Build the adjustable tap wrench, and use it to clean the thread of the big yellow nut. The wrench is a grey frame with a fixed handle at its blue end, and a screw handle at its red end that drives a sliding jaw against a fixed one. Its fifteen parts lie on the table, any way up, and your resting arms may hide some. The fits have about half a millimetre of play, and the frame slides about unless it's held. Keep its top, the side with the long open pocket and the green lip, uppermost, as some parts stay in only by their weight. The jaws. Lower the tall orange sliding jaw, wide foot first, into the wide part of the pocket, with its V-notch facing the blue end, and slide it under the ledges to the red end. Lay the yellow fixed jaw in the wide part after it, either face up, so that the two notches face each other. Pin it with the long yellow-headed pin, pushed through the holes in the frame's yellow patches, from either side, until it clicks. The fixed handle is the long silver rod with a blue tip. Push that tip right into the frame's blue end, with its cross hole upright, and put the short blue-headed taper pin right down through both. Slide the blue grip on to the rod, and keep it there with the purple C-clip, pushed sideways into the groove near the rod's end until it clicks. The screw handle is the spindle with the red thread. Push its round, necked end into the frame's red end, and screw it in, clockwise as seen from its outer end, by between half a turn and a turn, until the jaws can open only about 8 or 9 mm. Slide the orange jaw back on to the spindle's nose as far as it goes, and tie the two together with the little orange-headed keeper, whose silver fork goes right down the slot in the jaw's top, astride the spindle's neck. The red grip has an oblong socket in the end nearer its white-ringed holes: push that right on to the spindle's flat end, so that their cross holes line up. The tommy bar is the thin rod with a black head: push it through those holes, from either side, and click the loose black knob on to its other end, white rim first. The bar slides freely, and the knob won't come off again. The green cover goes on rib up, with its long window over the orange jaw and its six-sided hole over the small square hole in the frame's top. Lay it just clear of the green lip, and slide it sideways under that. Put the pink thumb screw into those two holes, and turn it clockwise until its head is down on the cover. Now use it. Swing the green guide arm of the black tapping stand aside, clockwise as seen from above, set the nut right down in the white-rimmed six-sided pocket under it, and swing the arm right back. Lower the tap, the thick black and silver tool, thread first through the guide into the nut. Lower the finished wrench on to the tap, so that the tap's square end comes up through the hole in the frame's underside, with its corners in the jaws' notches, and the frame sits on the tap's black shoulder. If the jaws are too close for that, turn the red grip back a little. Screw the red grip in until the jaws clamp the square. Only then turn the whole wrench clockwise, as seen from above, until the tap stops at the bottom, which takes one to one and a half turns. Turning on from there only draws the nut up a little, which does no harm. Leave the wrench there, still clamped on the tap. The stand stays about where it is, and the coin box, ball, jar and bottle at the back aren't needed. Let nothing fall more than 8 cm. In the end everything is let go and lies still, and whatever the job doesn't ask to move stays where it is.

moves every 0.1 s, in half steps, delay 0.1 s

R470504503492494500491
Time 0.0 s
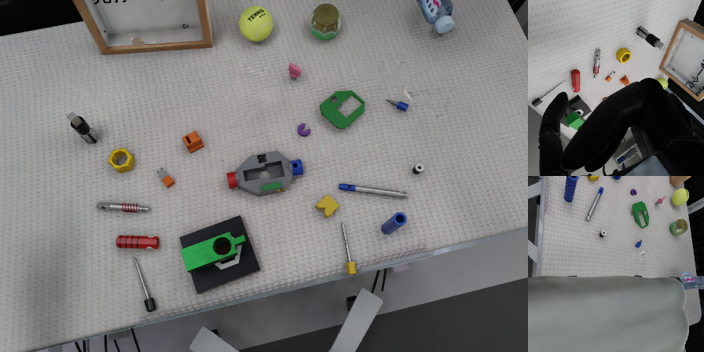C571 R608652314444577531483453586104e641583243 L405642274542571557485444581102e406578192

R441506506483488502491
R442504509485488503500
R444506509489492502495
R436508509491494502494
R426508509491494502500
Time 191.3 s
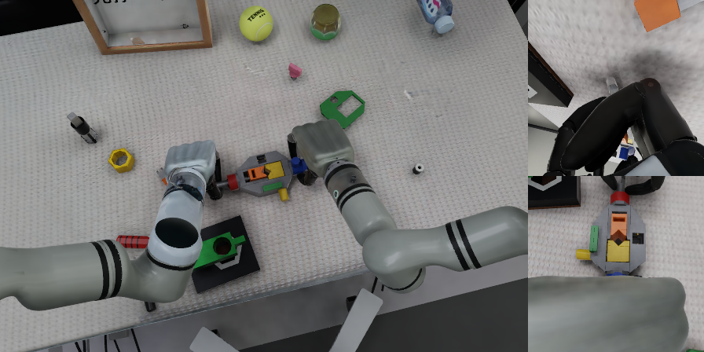C571 R517689317453587485470500596028e587613279 L482690307556582485490525596013e437594252

L508498502529500507491
L508498502534502510491
L506500501534502510491
L506500499535502509491
L506500499535502509491
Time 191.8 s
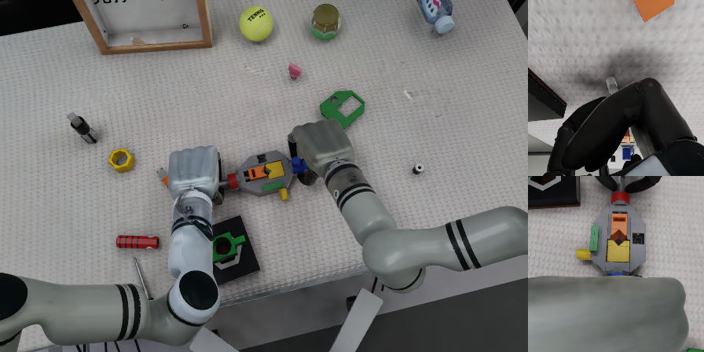C571 R517689317453587485471500596028e587613279 L482690308550586507489498599013e439605247

L506500499534500510491
L506500499534500510491
L505500497519500505491
L505500497
L504500499
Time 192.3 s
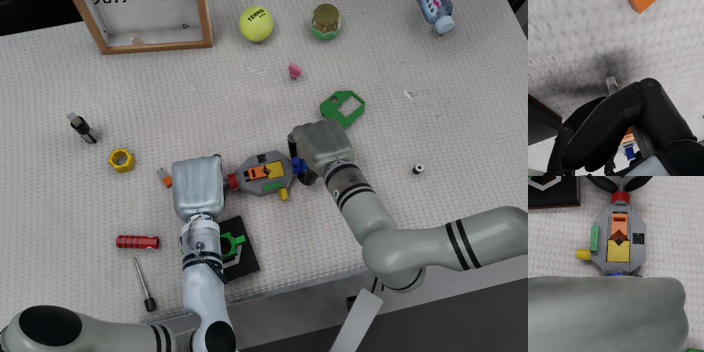C571 R517689317453587485470500596028e587613279 L482690308544585528489474596013e445617241

L504500499
L504500499
L504500499
L504500499
L504500499
L504500499
L504500499
L504500499
hold
hold
L504500501500502500514
L502500500500502500508
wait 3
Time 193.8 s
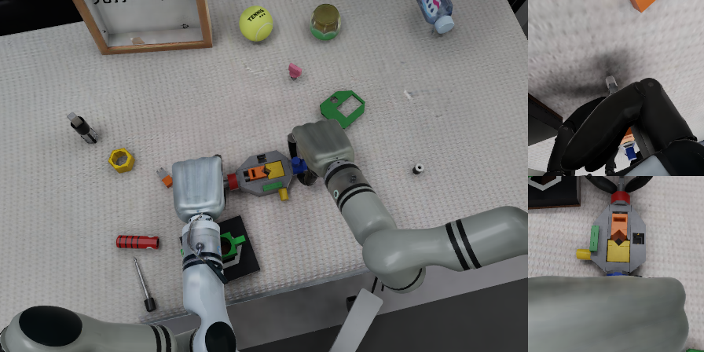C571 R517689317453587485470500596028e587613279 L482690308544585528490474596013e445616241

hold
L500498500500500500511
L500496500500500500511
L496496501486494497507
L489498502473490493500
L489498503469488490500
L489496503467488490500
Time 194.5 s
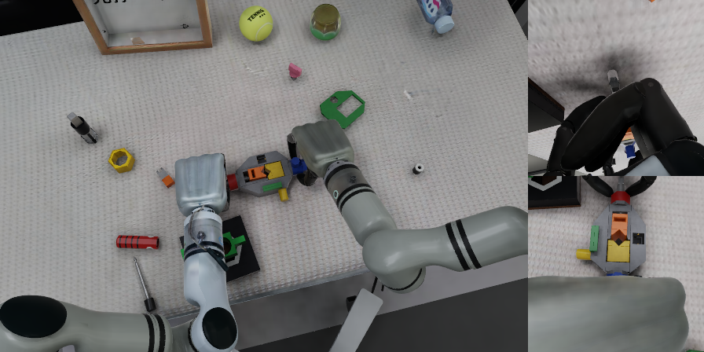C571 R517689317453587485470500595028e587613279 L484690307547586518487487598019e443612244

L487496503467488492500
L486498505467488492500
L488498505467488492500
L488496505467488492500
L488496505466488494500
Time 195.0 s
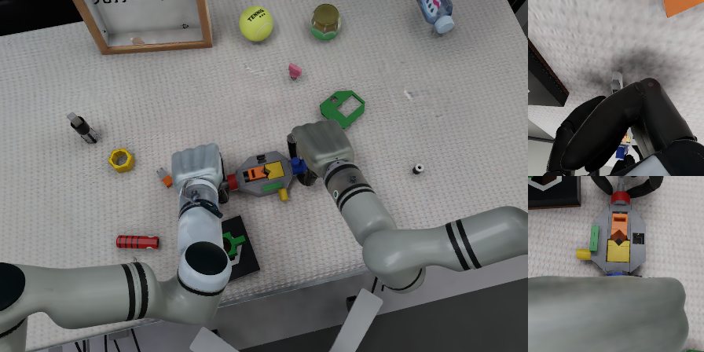C571 R517689317453587485470500595028e587613279 L483690307553585495480518596019e440601250

L490496506466486494500
L493498504481490495490
L496502501494494499490
L492504498500498502484
L492502498500498502486
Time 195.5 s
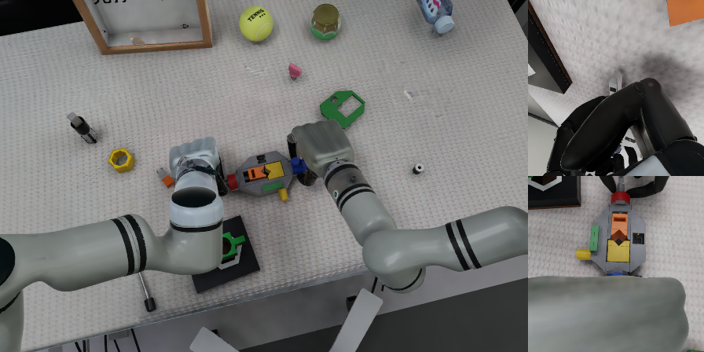C571 R517689317453587485470500595028e587613279 L483689308557581483477535591014e442594254

L490502498500496502492
L490502498498496501492
L490502498498498501492
L494502499513498505492
L496502501527498509492
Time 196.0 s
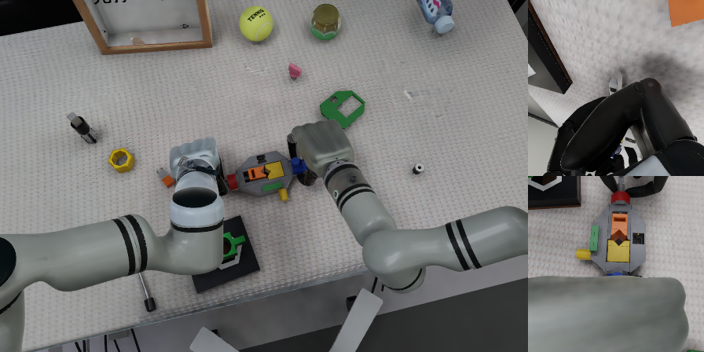C571 R517689317453587485470500595028e587613279 L483689308557581485476534591012e442595254

L496502501532500512492
L494502499532500512492
L494502499532500512492
L494502499532500512492
L494502499532500512492
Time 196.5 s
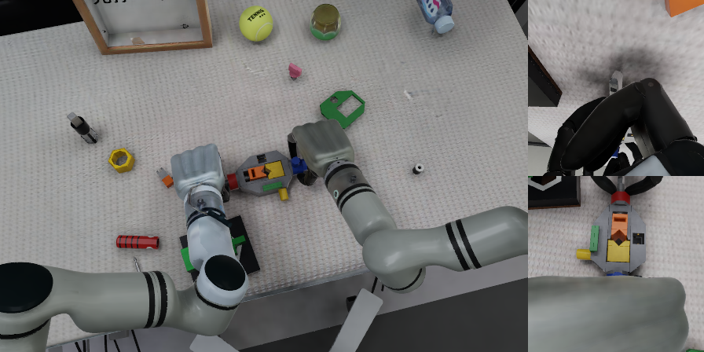C571 R517689317453587485470500596028e587613279 L483689308550586510474505596012e444606250

L494502499532500512492
L494502499519498507492
L494502499505498503492
L494502501e505496505
L494502501e504494507
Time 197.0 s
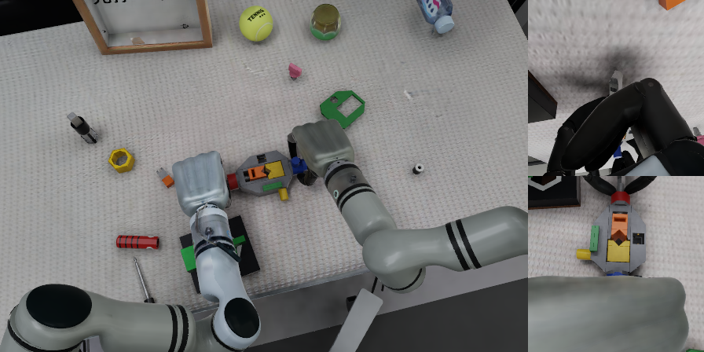C571 R517689317453587485470500596028e587613279 L484689308546585525474486596012e449613246

L494502501
L494502501
L494502501
L494502499
L494502499
L494502501
L494502501
L494502499
L494502499
L494502499500500502514
L494502499500500502508
L494502499
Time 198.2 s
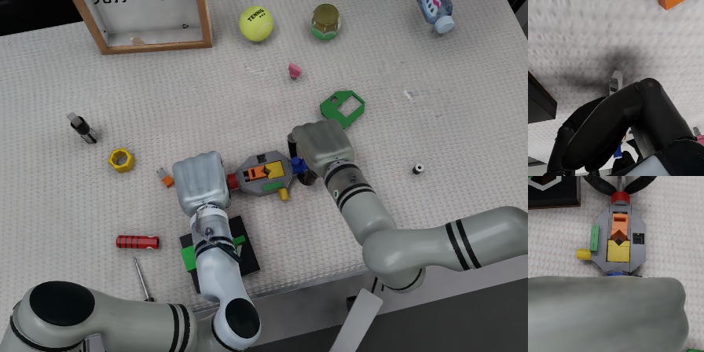C571 R517689317453587485470500596028e587613279 L483689308546585525474486596012e449613247

L496502501
L496500501
hold
L496498499500498500511
L496496499500498500511
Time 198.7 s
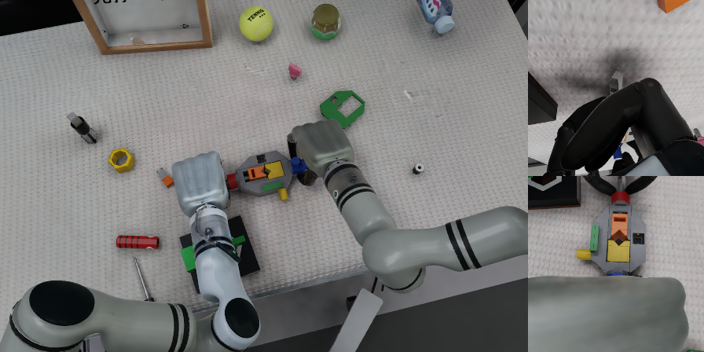C571 R517689317453587485470500595028e587613279 L483690308545586524474487596014e449612247

L501494502487506495507
L510496502471512491500
L506492508468512488500
L509492506468514486500
L507492506468514486500
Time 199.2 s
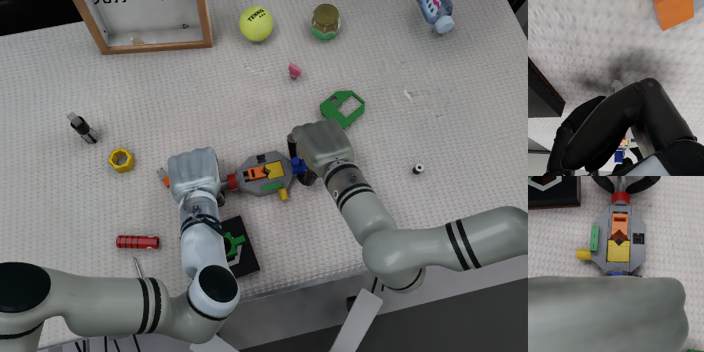C571 R517689317453587485470500595028e587613279 L481690307550587503479508598018e443602251

L508490508468512486500
L510490509469512484500
L510490509471512483500
L511494507484506488491
L512498503497500495491
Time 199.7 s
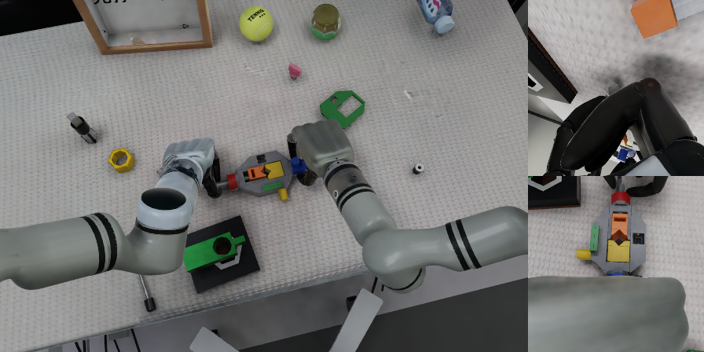C571 R517689317453587485470500595028e587613279 L481690308558578475491537593018e438588255

L511500498500502500484
L509500498500504500486
L508498502500504498491
L508498502500502498491
L508498502502502499491
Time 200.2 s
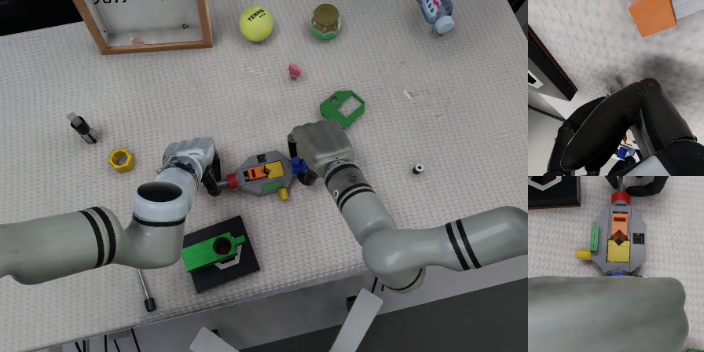C571 R517689317453587485470500596028e587613279 L481690308559577474491538592013e438587255

L510498502516502504491
L510498502531502508491
L508498502537502509491
L508498500537502509491
L508498500535502509491
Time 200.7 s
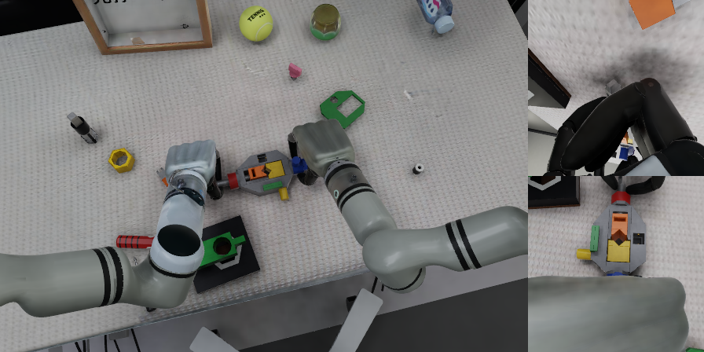C571 R517689317453587486471500596028e587613279 L482690308554584491490518598013e437596250

L508500500535502509491
L508500500535502509491
L508498500536502511491
L508498500536502511491
L509500498535502509491
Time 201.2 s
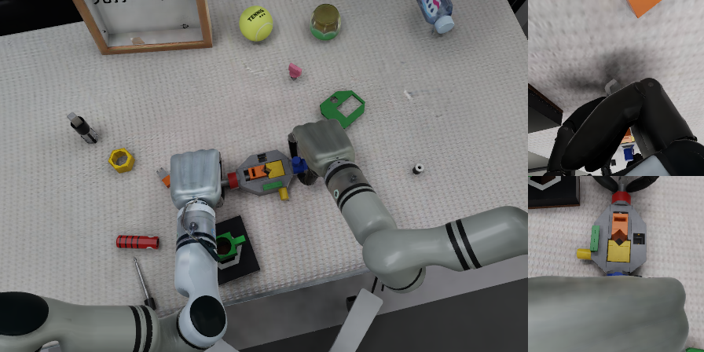C571 R517689317453587486471500596028e587613279 L482690308546587518490485598013e441611244

L509500498519502505491
L509500498506502501491
L507500498
L507500498
L509500498e506498508
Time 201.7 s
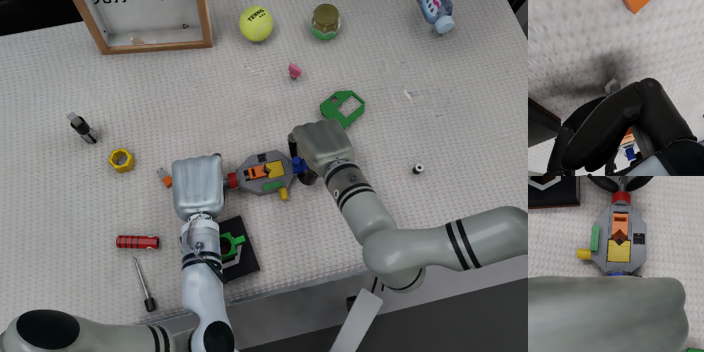C571 R517689317453587485471500596028e587613279 L482690308543586529491473596013e445617240

L508500500e506496508
L506500499
L506500499
L506500499
L506500499
L506500499
L506500499
L506500499
L506500499500500498514
L506500499500500498508
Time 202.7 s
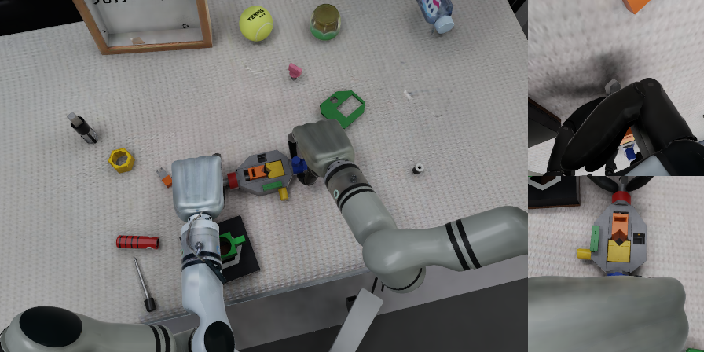C571 R517689317453587485470500596028e587613279 L482690308543586529491472596013e445617241

L506500499
L504500499
L504500499
hold
L502498499500500500511
L502494499500500500511
L494496501486500497507
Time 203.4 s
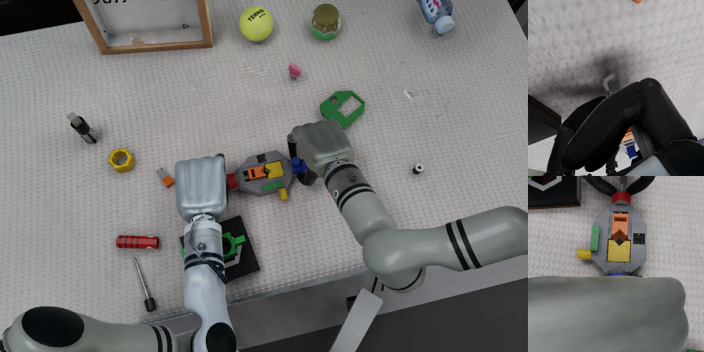C571 R517689317453587485470500595028e587613279 L483690308544585528491473596017e445616241

L491496502473498493500
L491496504467498492500
L491498504467498492500
L490498506467498492500
L490496506467498492500
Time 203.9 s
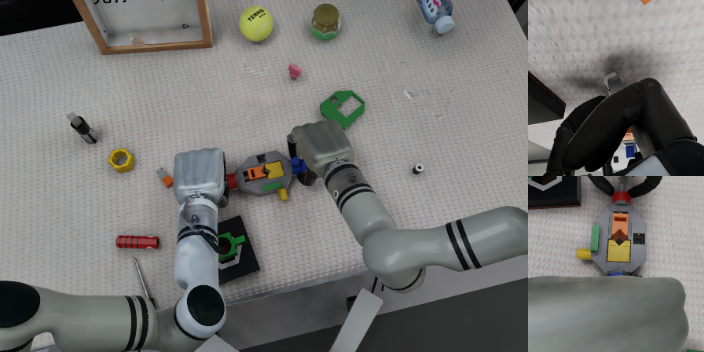C571 R517689317453587485470500595028e587613279 L484690308550587506491498600019e439606247

L488496505467498490500
L489496503467496490500
L491498504481496495490
L490500506496496499490
L491502502500498502483
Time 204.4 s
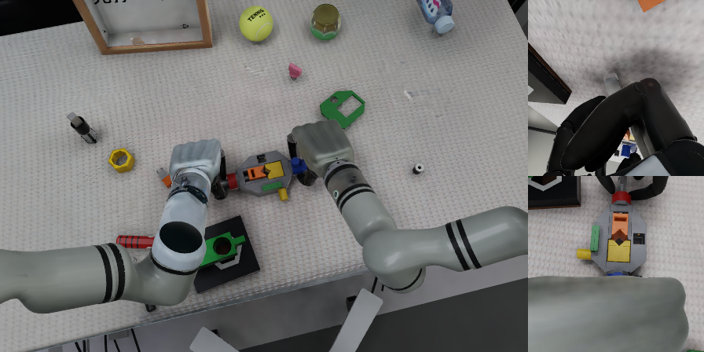C571 R517689317453587485470500595028e587613279 L484689308555582486492522597018e437594252

L492502500500498502486
L490502500500498502491
L490502500500498502491
L490502500500498502491
L492502500513496505491
L494500501527498509491
L496502501533500510491
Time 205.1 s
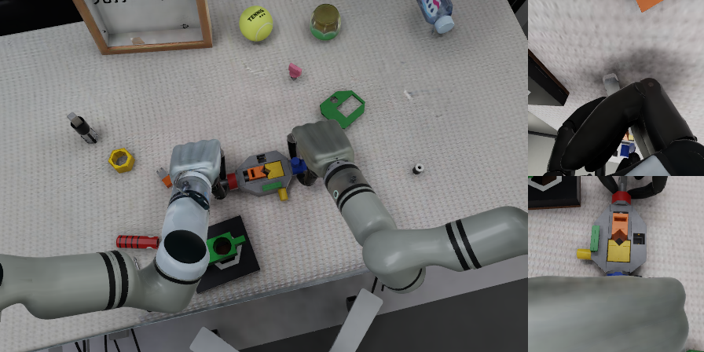C571 R517689317453587485470500595028e587613279 L484689308554584492491515598013e438597251

L496502501533498510491
L496502501533498510491
L496500501533500510491
L494500499532500512491
L494500501534498512491
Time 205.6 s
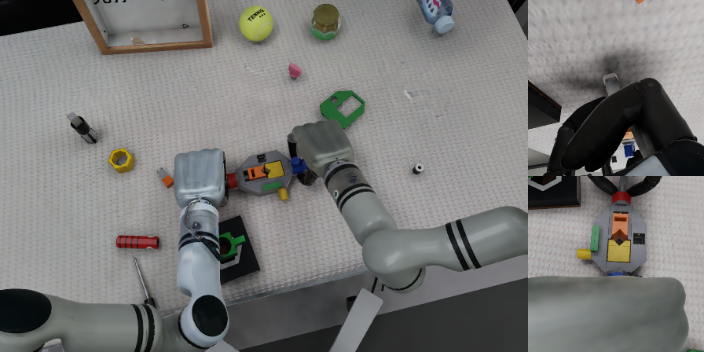C571 R517689317453587485470500596028e587613279 L484690309548586517491485598013e441611244

L496500499521498507491
L496500499505500503491
L494500501
L496500501
L496500501
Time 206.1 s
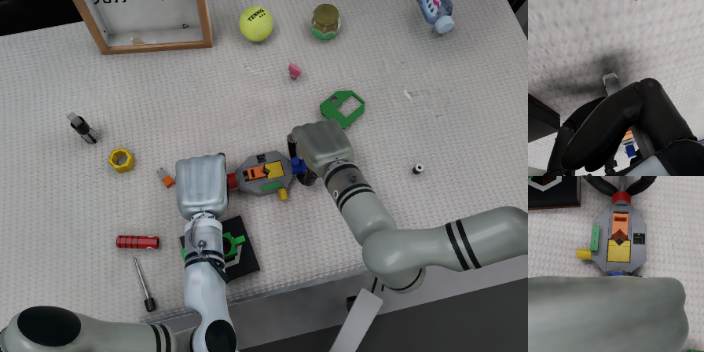C571 R517689317453587485470500595028e587613279 L484689308545585527491474596013e445617241

L496500501
L496500501
L496500501
L496500501
L496500501
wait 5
L498500500500498500514
L498500500500498500508
hold
hold
hold
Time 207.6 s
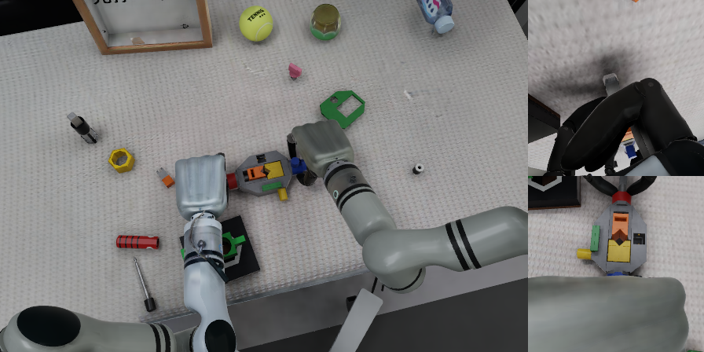C571 R517689317453587485470500595028e587613279 L483690308544585527491474596013e445616241

hold
L498498500500500500511
L498496500500500500511
L502496500489496495507
L511498498476494490500
L510496502472494489500
L510496502472492489500
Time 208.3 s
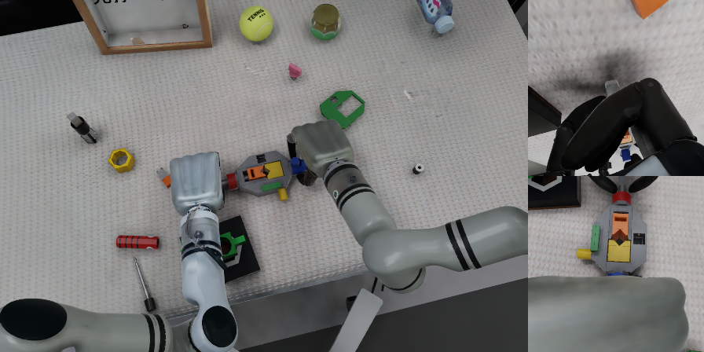C571 R517689317453587485470500595028e587613279 L481690308545587520485485598019e443613243

L510496502474492489500
L512494501474492489500
L510494502472492489500
L512494503472492489500
L511496505485496492490
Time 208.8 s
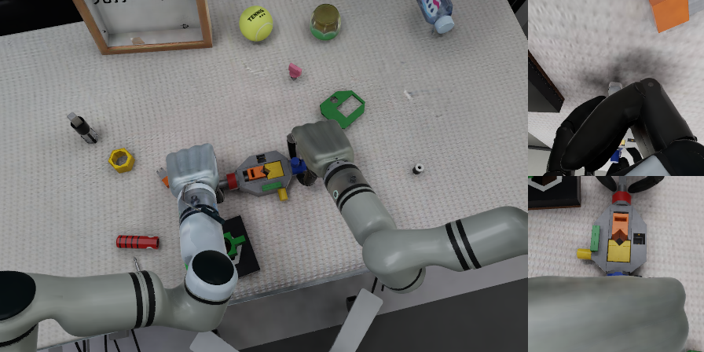C571 R517689317453587485470500595028e587613279 L481690308550587501476513596019e441605248

L514498503497500495490
L512502501500502498484
L512500501500502498486
L510498502500502498492
L510498500500504498492
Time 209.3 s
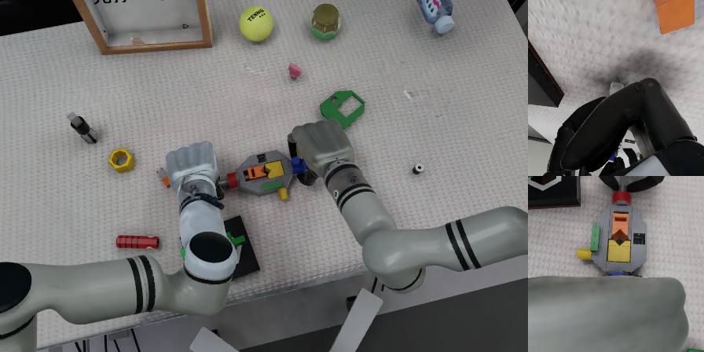C571 R517689317453587485470500596028e587613279 L481690308551586499474517595012e441603250

L510498500502504499492
L510498502510504500492
L512498503519502505492e515518497
L510498500523502506492e518524494
L508498500523504506492
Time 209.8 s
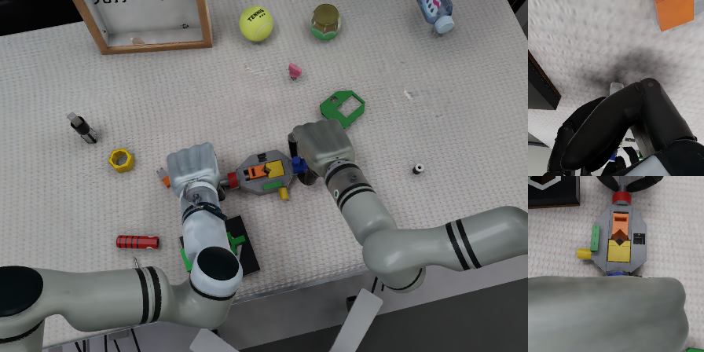C571 R517689317453587486471500596028e587613279 L482690308550587506473508596012e443605249

L508498500514504503492
L508498500
L508498500
L508498500
L508498500
L508498500
L508498500
L508498500
L506500499
L506500499
L506500499
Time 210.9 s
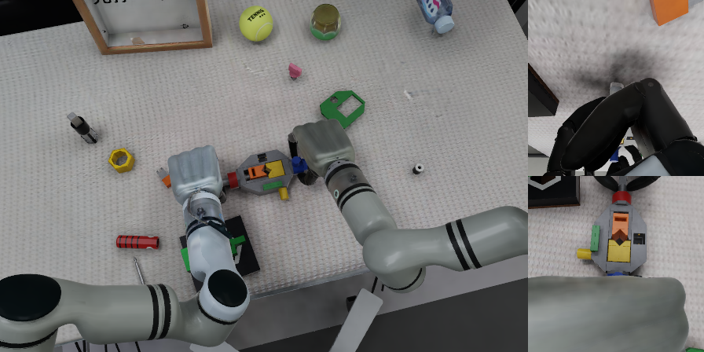C571 R517689317453587486471500596028e587613279 L482690308547587513474500597012e444609248

L506500499
L506500501
L506500501
L506500499
L506500499
L506498501500500498514
L504496501500500500508
L504494501500500500516
L496496501498498500514
L488474499498496501508
L488448499
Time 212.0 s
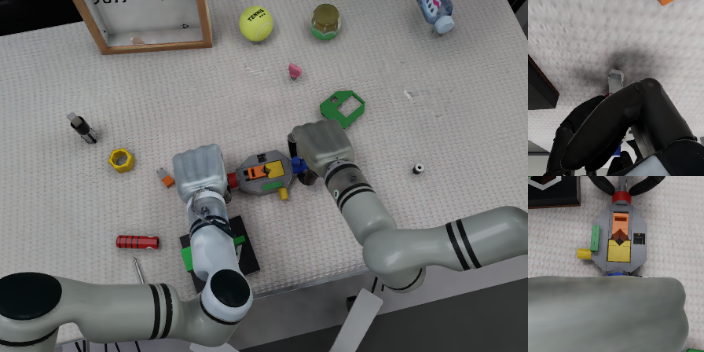C571 R517689317453587485470500595028e587613279 L484688308548587512476500597021e444608249

L483452504504506509500
L479470503508516518500
L475484500509522523505
L475488500509524523505
L471490501508524525500
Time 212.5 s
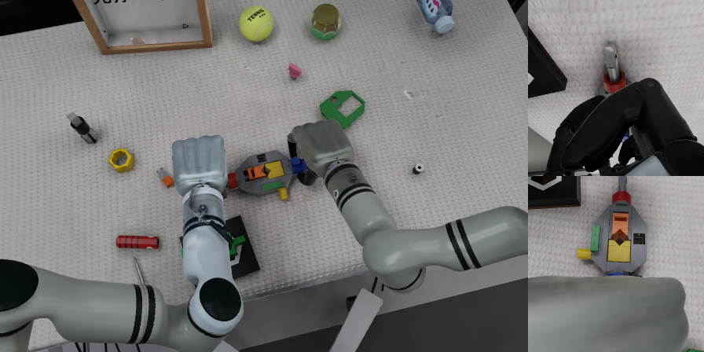C571 R517689317453587485470500595028e587613279 L483679309540591510490493599022e441602251

L469492501510524525500
L465494502511524523500
L461496501509524523500
L456496502508522525500
L456498502508522525500
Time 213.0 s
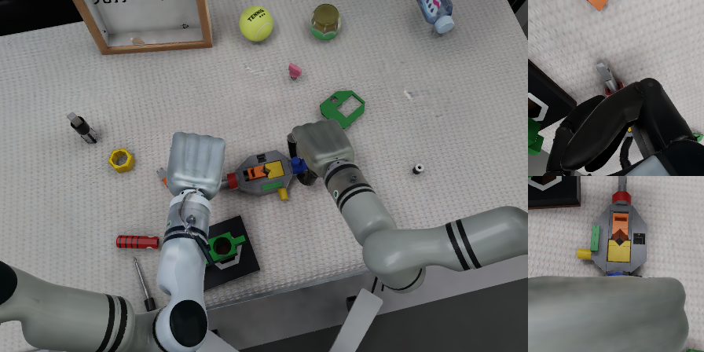C571 R517689317453587485470500595028e587613279 L478676309524596511518484597022e437596251

L457500500510524525505
L454500501511524523505
L454502501509524523500
L454504503510524525500
L454506503510522525500
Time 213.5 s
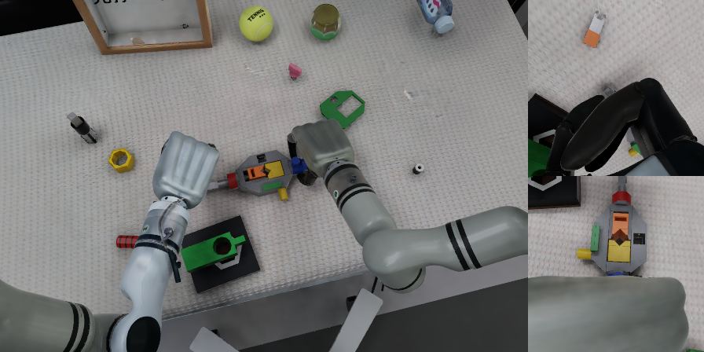C571 R517689317453587485470500595028e587613279 L472676308508598516545482588024e433592250

L456506504511522523500
L458506504511524523500
L460508503511522523500
L468506503506512516500
L475506502505510514505
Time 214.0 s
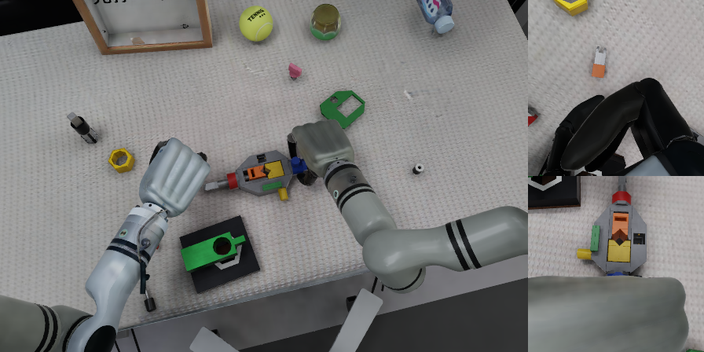C571 R517689317453587485470500595028e587613279 L465678308494597524566485574024e431591249

L474504504507514514505
L472506504507514514500
L474508504508516516500
L479510503508518518500
L481510502506514516500
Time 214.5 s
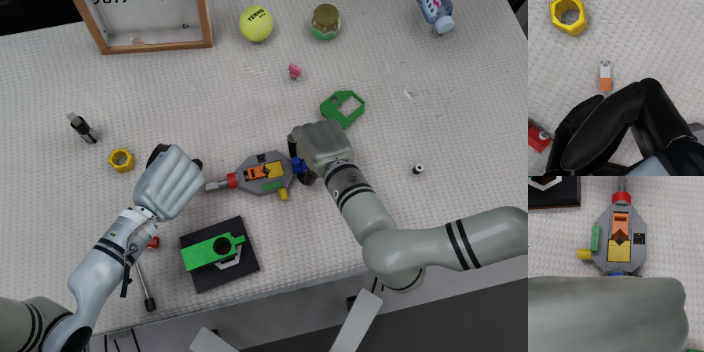C571 R517689317453587485470500595028e587613279 L462679309487594531578491562025e431592249

L485504503504506507500
L487500503
L487498503
L489498503
L489498503
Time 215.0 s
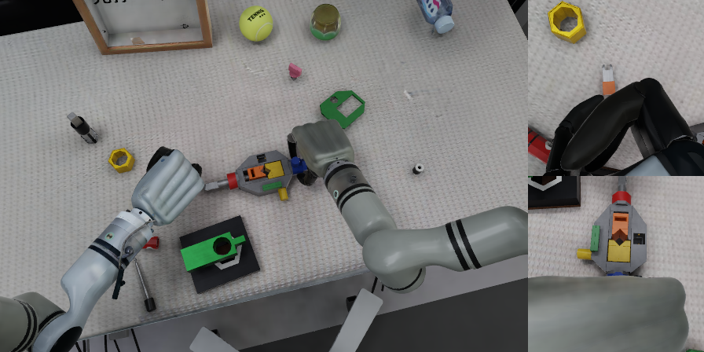C571 R517689317453587485470500595028e587613279 L461681308484593534582493557025e431593248

L489498503
L491498504
L495498503
L496498501
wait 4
L500500500501502502500
L500502500503504505500
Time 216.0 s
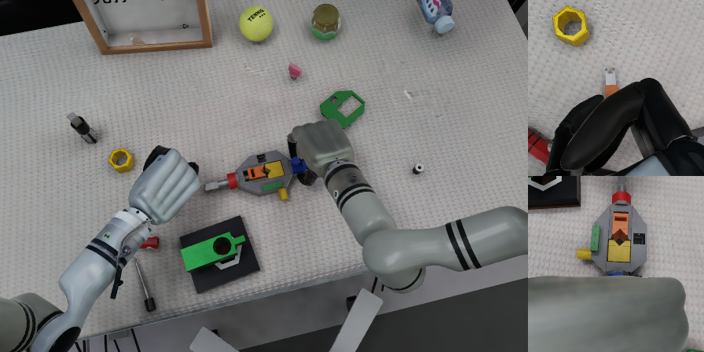C571 R517689317453587485470500595028e587613279 L460680309484593534582493558025e431593248

hold
hold
hold
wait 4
L496510501504510509500
L491520502506520516500
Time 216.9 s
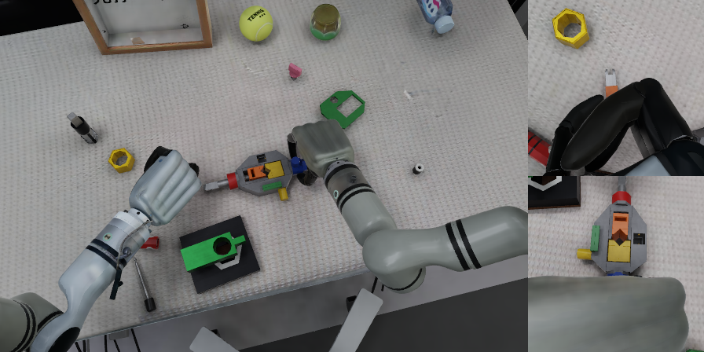C571 R517689317453587485470500595028e587613279 L460681309482591536583495555025e431594248

L494536499503512511500
L500544498501504504500
L503544497
L500538498
L500524500500500500487
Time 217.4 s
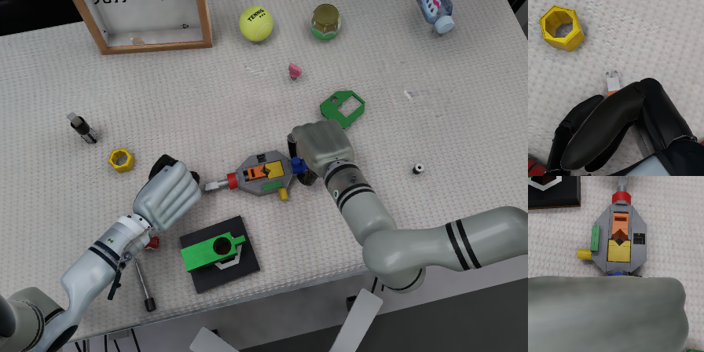C571 R517689317453587485470500595028e587613279 L458689309479589540587499549025e434601246

L500512500500500500487
L500504502500500500479
L500502500498500500484
L500502500498500500489
L500502500500500500489
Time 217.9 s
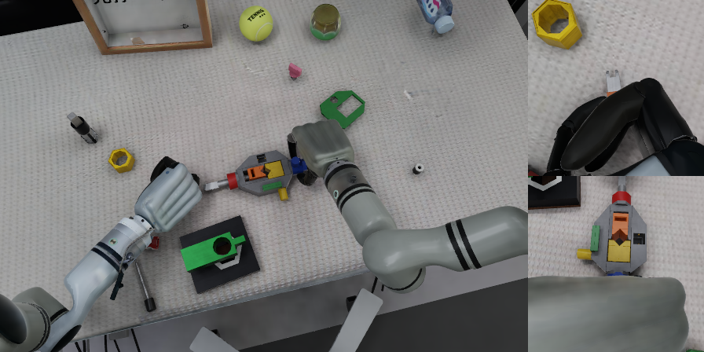C571 R517689317453587485470500595028e587613279 L458691310479589540587499549015e434604244

L500502500500500500489
L500490498
L500480498
L497462503
L496450507
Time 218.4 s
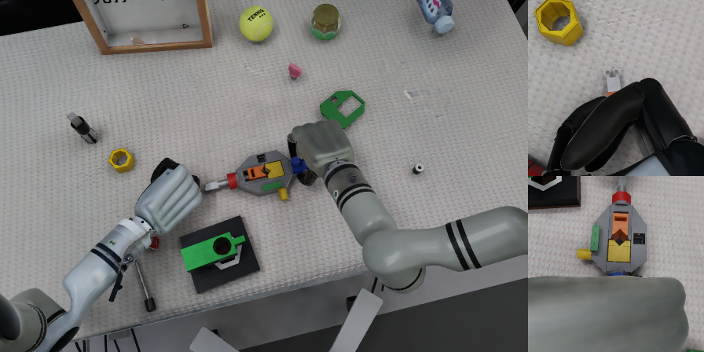C571 R517689317453587485470500595028e587613279 L459690308479590539588499548015e434602245

L498464508
L498486508
L499496504
L499496504
L499496504
L499496504
L499496504
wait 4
